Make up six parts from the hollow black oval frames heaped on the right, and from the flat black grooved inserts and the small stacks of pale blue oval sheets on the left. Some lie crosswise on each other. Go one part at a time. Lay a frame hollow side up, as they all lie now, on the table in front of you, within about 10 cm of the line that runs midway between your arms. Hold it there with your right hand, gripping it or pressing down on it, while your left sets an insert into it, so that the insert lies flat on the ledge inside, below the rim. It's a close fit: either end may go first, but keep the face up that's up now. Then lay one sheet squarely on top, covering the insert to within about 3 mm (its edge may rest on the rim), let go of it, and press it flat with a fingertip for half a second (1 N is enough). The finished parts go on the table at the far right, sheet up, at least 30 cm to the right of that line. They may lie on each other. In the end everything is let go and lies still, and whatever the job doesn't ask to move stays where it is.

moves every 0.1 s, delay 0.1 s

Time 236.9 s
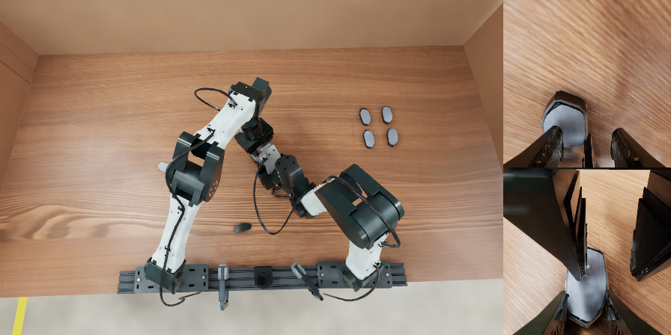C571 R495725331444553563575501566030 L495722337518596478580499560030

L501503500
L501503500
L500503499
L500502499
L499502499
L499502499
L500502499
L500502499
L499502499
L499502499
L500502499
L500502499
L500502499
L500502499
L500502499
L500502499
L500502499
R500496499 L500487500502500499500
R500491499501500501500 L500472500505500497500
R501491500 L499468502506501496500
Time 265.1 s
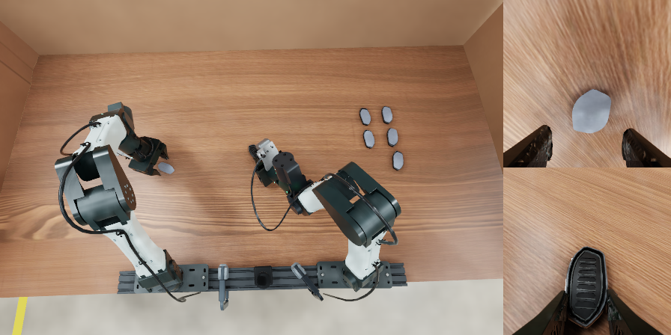C571 R494725334446553565577501564030 L420720324527596492536498593047

R500503498 L500514503497500499500
R500503498 L500515502497500499500
R501503498 L500515503497500499500
R500503498 L499512503
R501503498 L500510503
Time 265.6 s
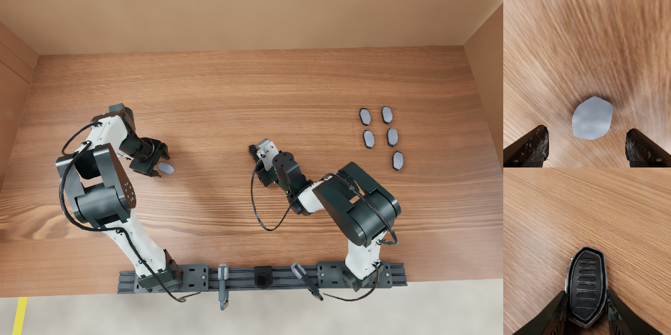C571 R494725334446553565577501564030 L420722323527596490537499593049

R501503498 L500509503
R500503498 L500508503
R500503498 L499508503
R501503498 L500507503
R501503498 L500503503
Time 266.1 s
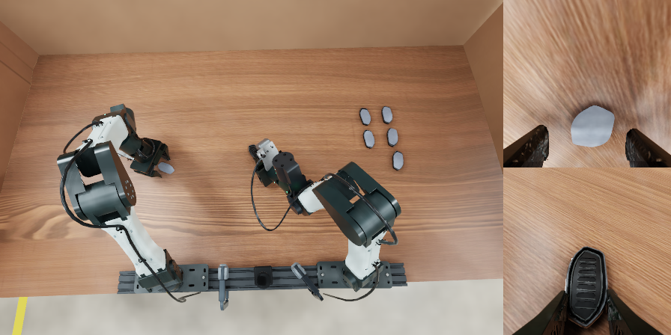C571 R494725334446553565577501564030 L420724324528595489537500593049

R500503498 L500501502
R501503498
R501503498
R500503498
R501503498
R501503498 L500500500500500500472
R501503498 L500500500500500500472
